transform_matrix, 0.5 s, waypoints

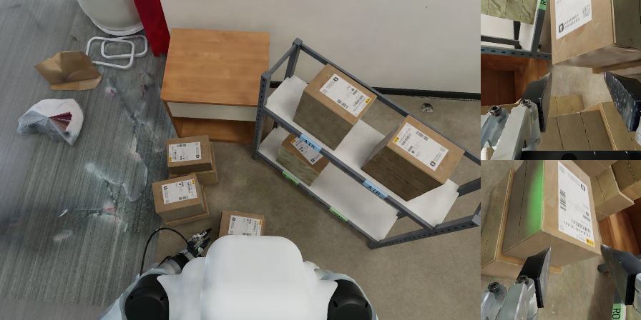R 181 -100 231, 59 66 -47, 67 -7 74, 47. L 203 137 234, 66 -55 -51, -57 7 -82, 47. Camera 46 26 1519, 34 0 -94, 3 -100 1
right matrix: -0.453 0.669 0.589 0.181 0.752 -0.067 0.655 -0.100 0.478 0.740 -0.473 0.231; gripper: 0.047
left matrix: -0.488 -0.574 0.658 0.203 -0.830 0.073 -0.553 0.137 0.269 -0.816 -0.512 0.234; gripper: 0.047

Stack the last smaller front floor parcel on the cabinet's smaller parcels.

right matrix: -0.451 0.672 0.588 0.220 0.753 -0.068 0.655 -0.099 0.480 0.738 -0.475 0.168
left matrix: -0.488 -0.573 0.659 0.241 -0.830 0.070 -0.554 0.126 0.271 -0.817 -0.509 0.172; gripper: 0.046
